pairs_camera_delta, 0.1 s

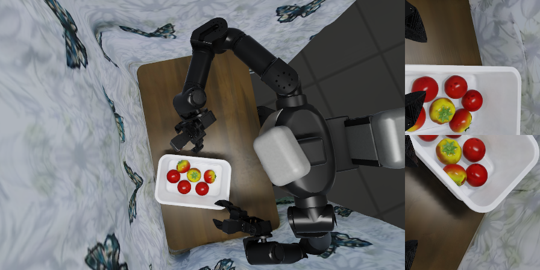R -80 31 1177, -33 31 89, -64 -77 3, 89. L 55 343 1182, -66 -3 75, 11 -99 5, 64. Camera 1444, 0 -5 -100

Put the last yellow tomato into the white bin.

R: position x=+0 y=+0 z=+0 rotation rx=+0.0 ry=+0.0 rz=-0.1 grip=-1 | L: position x=-1 y=-2 z=-1 rotation rx=+0.2 ry=-0.5 rz=+0.4 grip=+1
